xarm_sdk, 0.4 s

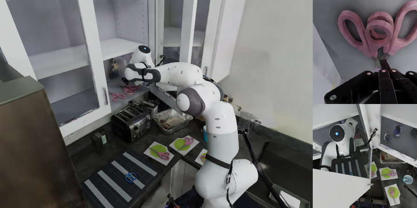R 831 21 527, 58 10 -81, -26 96 -7, 0. Camera -211 460 1067, 71 -46 -54, -55 -84 0
arm.set_servo_cartesian([831.2, 21.4, 527.1, -175.2, 36.1, -162.2])
arm.set_gripper_position(0)

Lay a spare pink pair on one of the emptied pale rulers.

arm.set_servo_cartesian([805.9, 23.5, 528.6, -176.3, 36.0, -162.7])
